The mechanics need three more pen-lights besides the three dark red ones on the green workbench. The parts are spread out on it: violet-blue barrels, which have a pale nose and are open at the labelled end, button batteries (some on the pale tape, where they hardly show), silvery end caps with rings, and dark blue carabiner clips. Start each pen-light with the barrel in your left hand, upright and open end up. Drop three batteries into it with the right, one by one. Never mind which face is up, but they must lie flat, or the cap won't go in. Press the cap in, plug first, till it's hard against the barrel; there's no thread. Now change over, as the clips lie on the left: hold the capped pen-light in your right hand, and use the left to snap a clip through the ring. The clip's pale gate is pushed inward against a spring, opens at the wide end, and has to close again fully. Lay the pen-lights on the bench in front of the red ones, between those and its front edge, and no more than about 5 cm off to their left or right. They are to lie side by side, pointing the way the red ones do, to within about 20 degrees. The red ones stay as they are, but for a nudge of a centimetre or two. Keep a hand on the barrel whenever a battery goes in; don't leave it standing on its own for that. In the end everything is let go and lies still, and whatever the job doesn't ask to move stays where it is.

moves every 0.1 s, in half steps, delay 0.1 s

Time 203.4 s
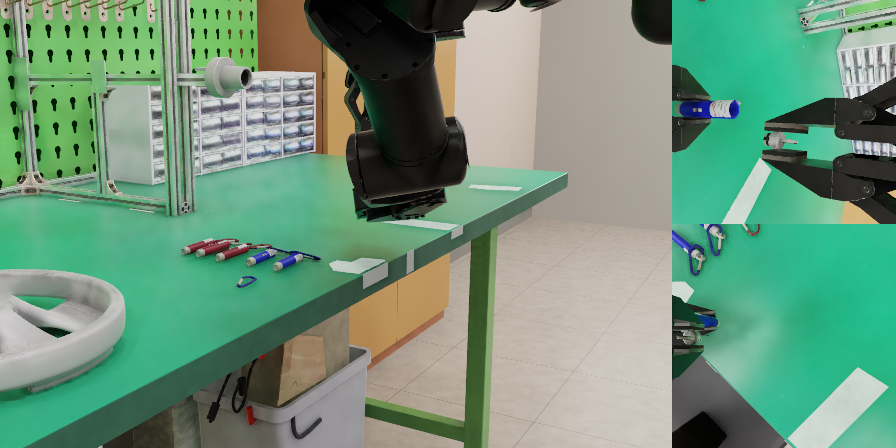C512 R514541549500600497598501520012e583471597 L511559546471537588595500531013e516484430

R485502483501488502490
R489502486500490500490
R490500487500492500490
R490498492
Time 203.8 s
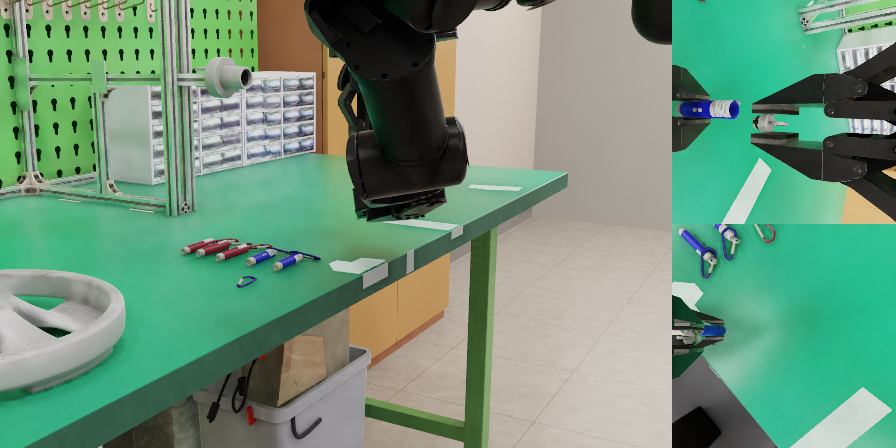C512 R512541546500600497596501528012e581471595 L511559546471537588595500531013e516484430

R494504494501496502490
R496510493500496500490
R496512493502496499490
R497508495
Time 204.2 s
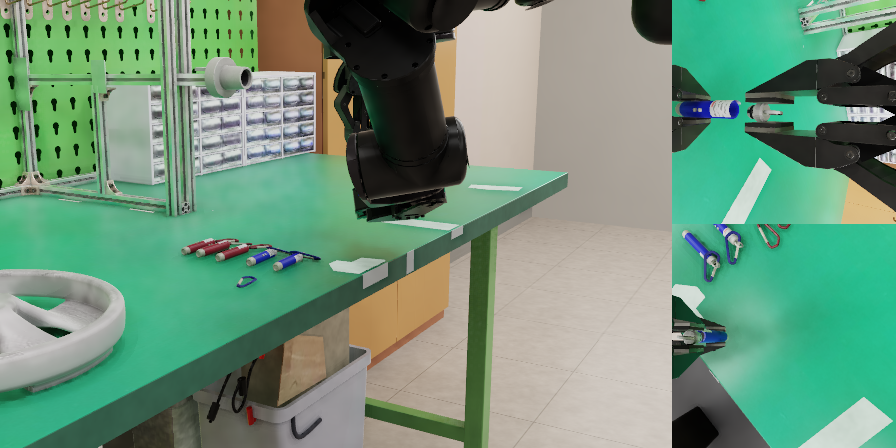C512 R511542545500600497595501530012e580471594 L511559546471537588595500531013e516484430

R501502497
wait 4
R501504497
R501508494503500501490
R502510492
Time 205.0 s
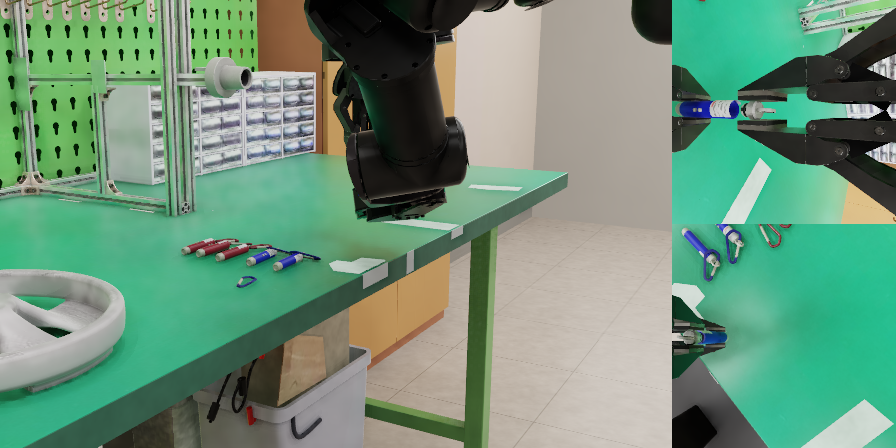C512 R511543544500600498595501531012e580471593 L511559546471537588595500531013e516484430

R503510493
R501504497
hold
hold
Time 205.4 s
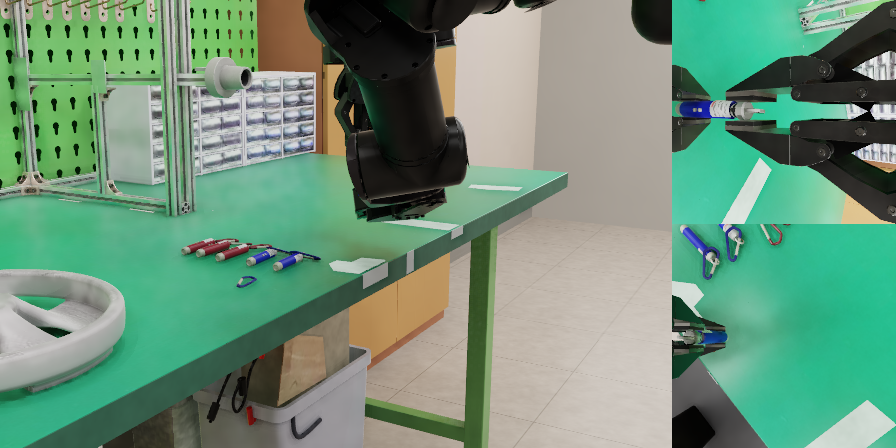C512 R511544543500600498595501531012e579471592 L511559546471537588595500531013e516484430

hold
R499504498
R499508498
R499512498
R502512499
R502512499
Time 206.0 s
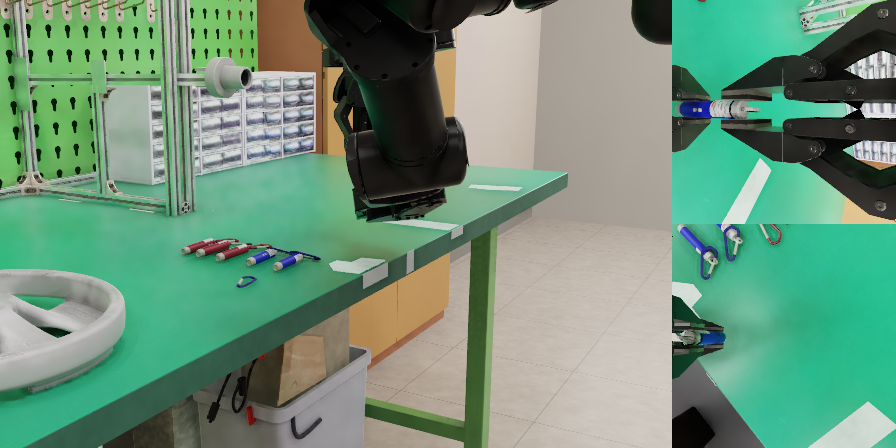C512 R511546543499600498595501531012e579472592 L511559546471537588595500531013e516484430

R502514499
R502512499 L501496502
R502506499 L501496502
R503504501 L501496502
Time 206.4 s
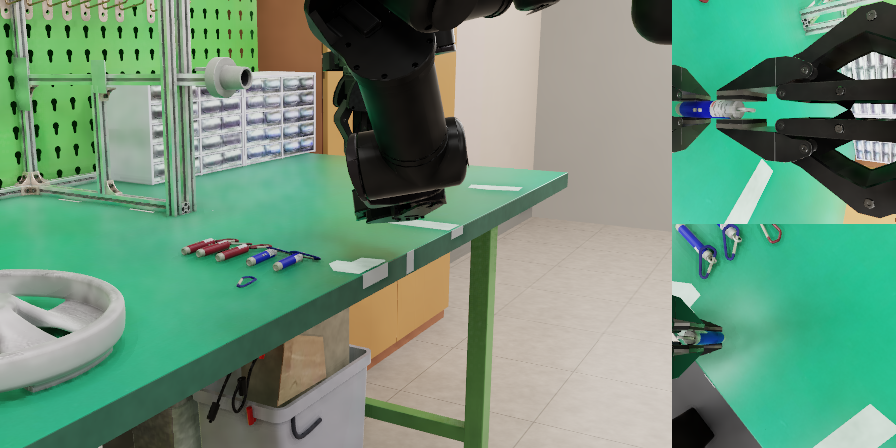C512 R511547543499600498595501531012e579472591 L510560545471538588595500531013e516484430

R503504501 L501496502
R503504501 L501496502
R503504501 L501496502
R503504501
R503506501
R503502501
R503498501
R503498501502500499515
R500500500502500499515
R500502500500500500512
L496512493
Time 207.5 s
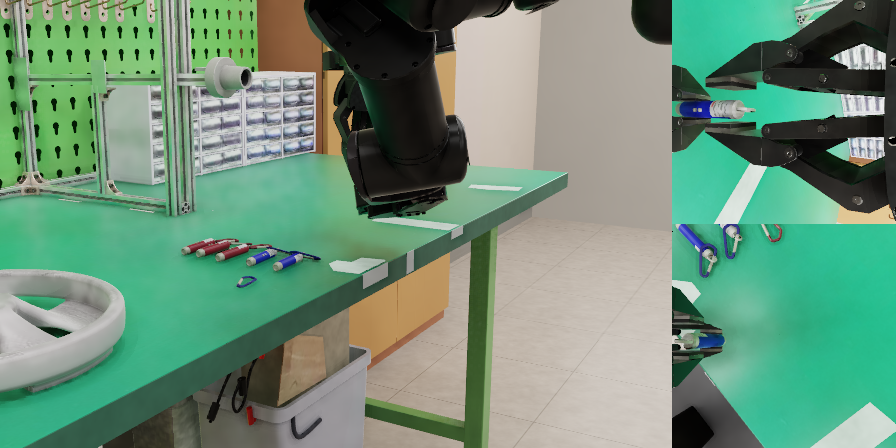C512 R511547543500600499595501531024e579472591 L511558546471536589595500531013e516484430

L496510493
L497508495
L500506496
R501472502501498502500 L501504497
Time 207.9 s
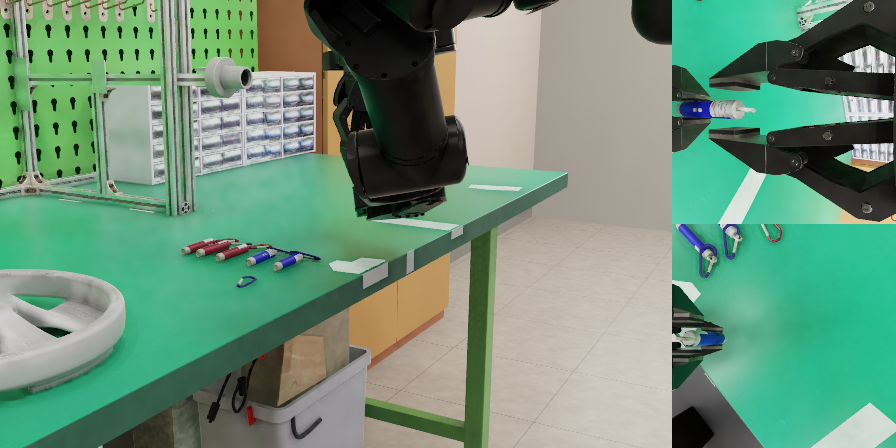C512 R511547543500600499595501531026e579472591 L511559546471537588595500531013e516484430

R501444502500496504500
R497456507503486517500
R500484512506478525500
R512502512507476526500
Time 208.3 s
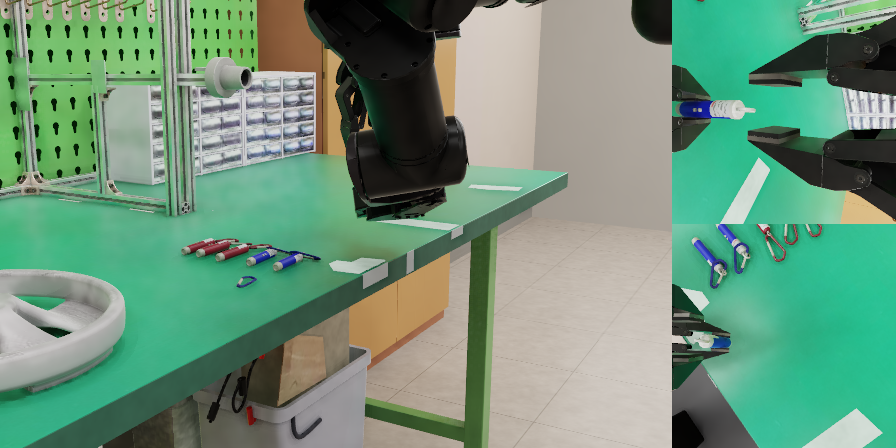C512 R511540543491600500592508538026e581469595 L511559546471537588595500531013e516484430

R510502513507476526500
R512502512507476526500 L500500500499508498490
R510500513507476526500 L502500499499516498490
R515502512507476524500e533488534 L493498500501516502490
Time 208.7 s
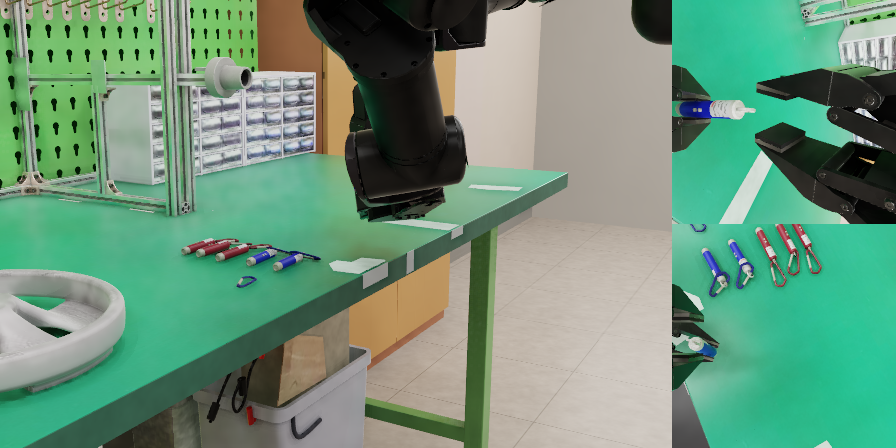C512 R512540545470596501580524554026e588469603 L512559546476538589596499527013e516483430

R513502513507478526500 L491498501501518502490
R510502513507476526500 L493496500501518502490
R513504513507476524500 L488494500501518502490
R511502514509476525500 L494496501501518502490
